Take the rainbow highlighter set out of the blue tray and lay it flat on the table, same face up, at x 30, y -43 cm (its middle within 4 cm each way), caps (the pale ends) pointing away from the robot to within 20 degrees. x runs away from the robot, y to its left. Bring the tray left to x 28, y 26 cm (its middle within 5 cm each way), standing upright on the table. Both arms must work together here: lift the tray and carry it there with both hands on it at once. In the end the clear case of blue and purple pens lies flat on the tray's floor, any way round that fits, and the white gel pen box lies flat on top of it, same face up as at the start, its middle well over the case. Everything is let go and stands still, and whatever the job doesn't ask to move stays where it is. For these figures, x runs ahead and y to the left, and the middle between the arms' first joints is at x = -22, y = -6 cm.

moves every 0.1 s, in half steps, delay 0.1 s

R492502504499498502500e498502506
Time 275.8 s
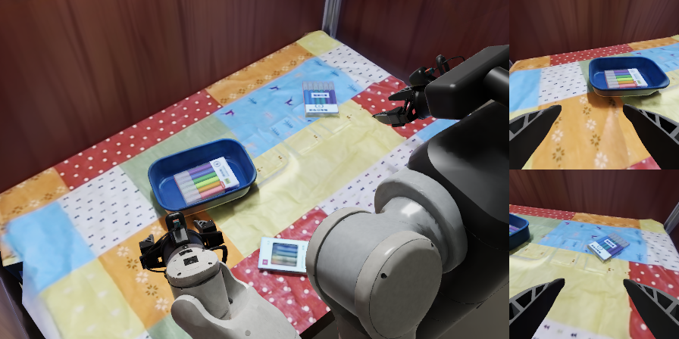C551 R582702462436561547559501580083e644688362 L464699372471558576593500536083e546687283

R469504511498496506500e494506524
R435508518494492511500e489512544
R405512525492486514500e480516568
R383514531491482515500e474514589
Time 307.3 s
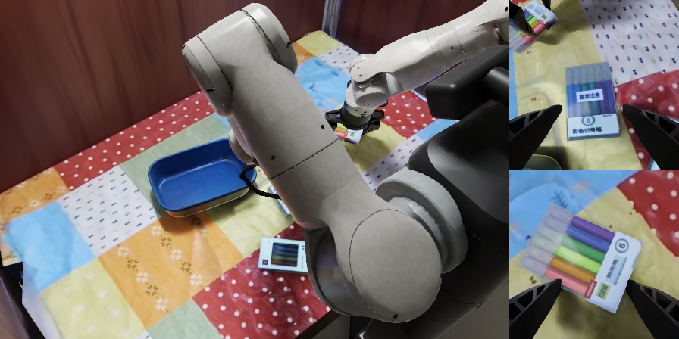C551 R565733469499595530600500502081e629626446 L528719415536590525536511407082e499589364

R494500531502524501500 L491508450500514503500
R496498532500522500500 L491506453500514503500
R499500540500528500500e490528500 L488508440502520504500
R500498536503522500500e498530499 L490508451500514503500
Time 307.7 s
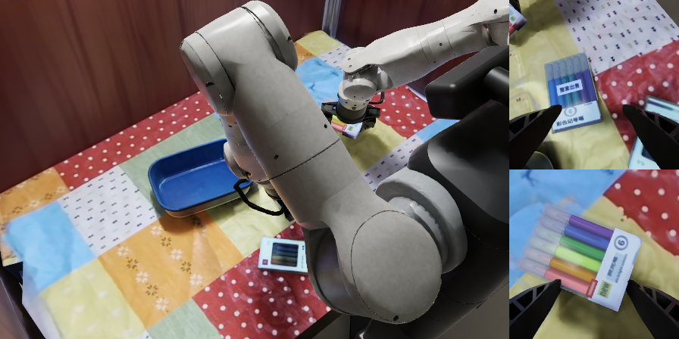C551 R564733475505595530599500483081e626628447 L526720404536591521522514403082e499587362

R511502539500514500500 L491508453500514503500
R520502556500512500500 L488508440502520504500
R516500551502510501500 L491508450500514503500
R517500541e511516496 L491506453502514501500
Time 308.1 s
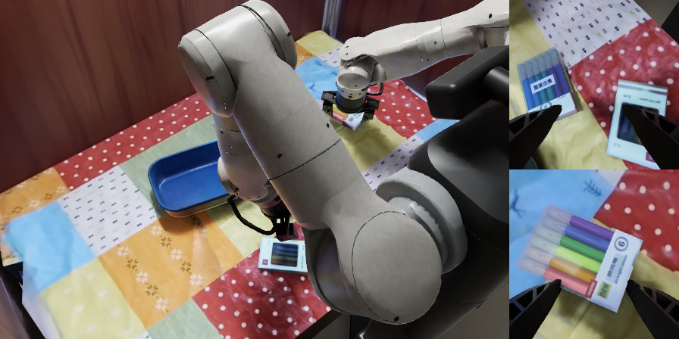C551 R566733484509595530596500473081e626631446 L524722393536592517509515401082e499586361

R522500540e516520495 L488508440503520502500
R521500532 L491508453500512503500
R516500522 L495506461500510503500
R514500521 L491506455502514504500
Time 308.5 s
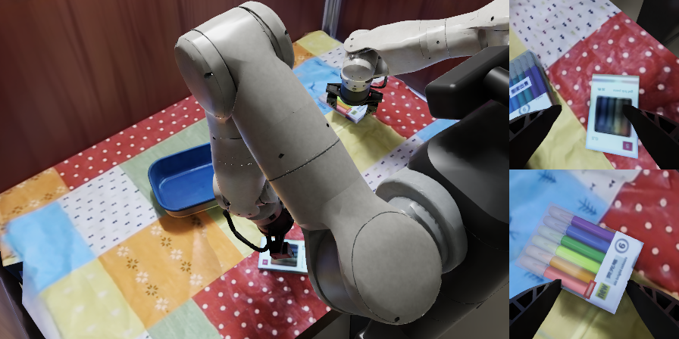C551 R569733491508595529596500472081e628633446 L523724384537592514497516401082e498586360

R509494512 L491506460500510503500
R502486497 L492504474502506501500
R497466490e518500496 L496502489
R495452494e521496496 L496500495
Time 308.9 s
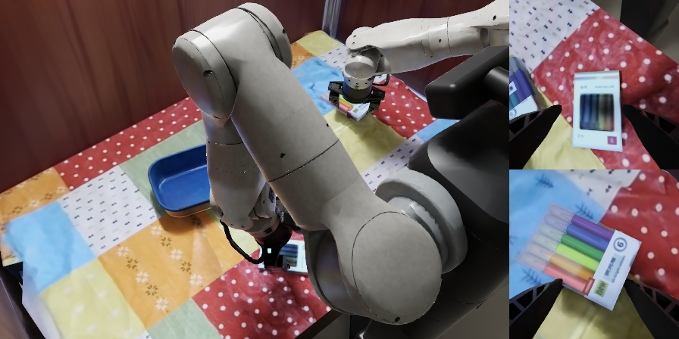C551 R571731491509595530596500472081e629633445 L521725377536592513489518402082e497586360

R492456494
R496466495
R498478499
R497480500500500500462
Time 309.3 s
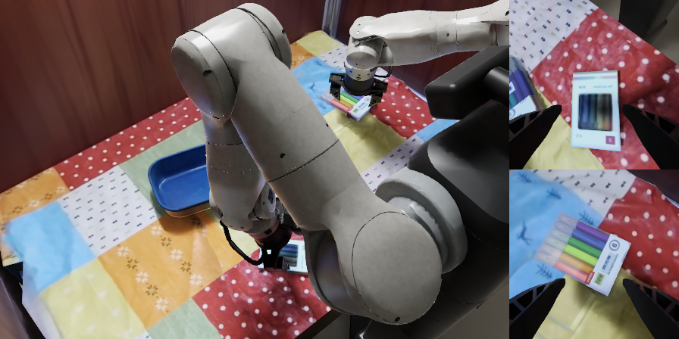C551 R570724490509595530596500472081e632631445 L521725377536592513489518402082e497586360

R499480502500500500462
R498480503502500501475
R499484502500500500494
R499486502
